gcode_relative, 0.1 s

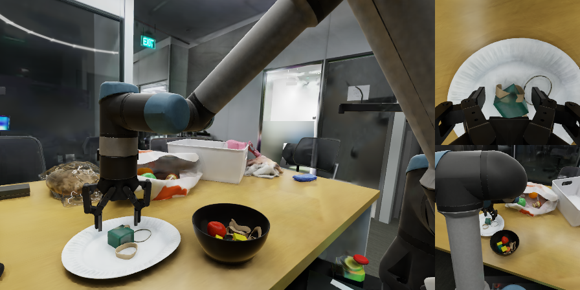R 539 265 43, 0 0 -100, -42 -91 0, 63. Camera 89 485 281, 62 -77 -11, -77 -63 6

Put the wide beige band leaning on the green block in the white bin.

G91 G1 X-0.2 Y0.1 Z-1.2 A0.0 B0.0 C0.0 S60.4
